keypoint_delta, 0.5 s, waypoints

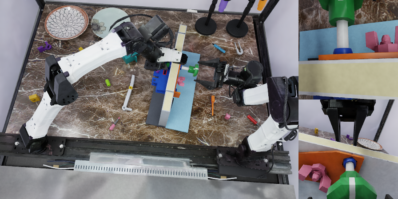R 206 758 435, -98 0 22, 21 -27 94, 67. L 78 750 458, 53 84 8, -22 23 -95, 27. Camera 926, 2 92 39, 100 -2 0

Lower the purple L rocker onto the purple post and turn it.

R539498493498499498503499507 L435448496509499517495489539
